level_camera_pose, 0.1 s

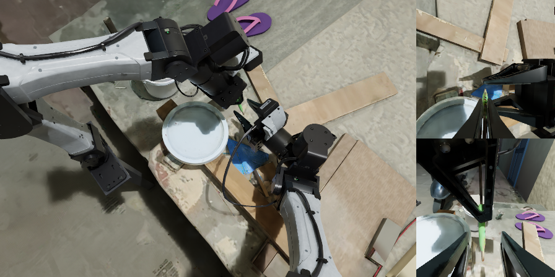R 92 588 238, -64 15 75, 74 -12 66, 39. L 72 558 253, 56 83 -1, 57 -39 -72, 6. Camera 744, 1 96 27, 100 -1 0
R523647309436515575574488566039 L518639313556583499557461428006

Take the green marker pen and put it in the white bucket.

R529645302435516575574489566040 L518638313556583499557460428000
